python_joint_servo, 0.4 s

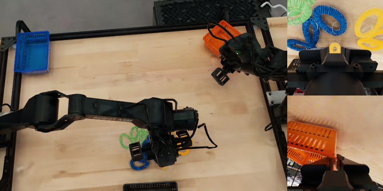R joints -42 69 16 2 16 -2, 215 -297 38, 61 24 -76, -61 75 -25, 4. L joints 0 146 120 -56 29 76, -110 -49 12, -50 -9 -86, 17 -99 0, 23. Camera -195 7 834, 35 -2 -94, -8 -100 -1
right.servo_j([-0.737, 1.206, 0.280, 0.032, 0.287, -0.032])
right.gripper.move(0.004)
left.servo_j([-0.008, 2.556, 2.087, -0.982, 0.507, 1.326])
left.gripper.move(0.023)

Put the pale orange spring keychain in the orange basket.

right.servo_j([-0.722, 1.126, 0.338, -0.111, 0.285, -0.025])
right.gripper.move(0.000)
left.servo_j([0.000, 2.536, 2.110, -1.025, 0.500, 1.302])
left.gripper.move(0.013)
